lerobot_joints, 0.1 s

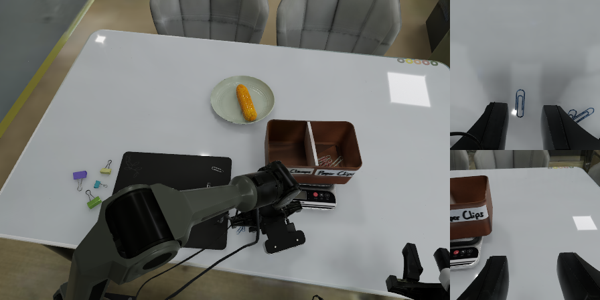R joints -1 14 -8 -9 17 10, 191 -289 177, 95 0 -32, 1 -100 3, 36. L joints -54 118 -84 -1 61 106, 248 -11 25, -1 3 -100, -39 92 3, 23. Camera 4 35 733, 52 9 -85, 18 -98 0
{"right_j1.pos": -0.7, "right_j2.pos": 13.7, "right_j3.pos": -8.4, "right_j4.pos": -8.9, "right_j5.pos": 17.5, "right_j6.pos": 9.6, "right_grip.pos": 43, "left_j1.pos": -53.6, "left_j2.pos": 117.9, "left_j3.pos": -83.9, "left_j4.pos": -1.2, "left_j5.pos": 61.0, "left_j6.pos": 105.7, "left_grip.pos": 28}

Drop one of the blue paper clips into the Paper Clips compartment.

{"right_j1.pos": -0.7, "right_j2.pos": 13.7, "right_j3.pos": -8.4, "right_j4.pos": -8.9, "right_j5.pos": 17.5, "right_j6.pos": 9.6, "right_grip.pos": 43, "left_j1.pos": -53.6, "left_j2.pos": 117.9, "left_j3.pos": -83.8, "left_j4.pos": -1.4, "left_j5.pos": 60.4, "left_j6.pos": 105.6, "left_grip.pos": 27}
